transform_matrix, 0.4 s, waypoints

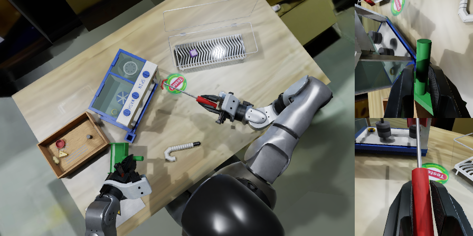R 204 -197 78, 93 30 -24, 32 -95 6, 17. L 239 68 127, 25 -72 -64, -66 36 -66, 13. Camera 149 -13 835, 10 -12 -99, -76 -65 0
right matrix: 0.208 0.317 0.926 0.204 0.126 -0.947 0.296 -0.197 0.970 0.055 -0.236 0.078; gripper: 0.017
left matrix: -0.707 -0.660 0.255 0.239 -0.594 0.358 -0.721 0.068 0.385 -0.661 -0.644 0.127; gripper: 0.013

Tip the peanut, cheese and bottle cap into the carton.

right matrix: 0.208 0.317 0.925 0.204 0.125 -0.947 0.296 -0.196 0.970 0.055 -0.236 0.078; gripper: 0.000
left matrix: -0.801 -0.574 0.172 0.209 -0.509 0.501 -0.700 0.027 0.316 -0.648 -0.693 0.114; gripper: 0.000
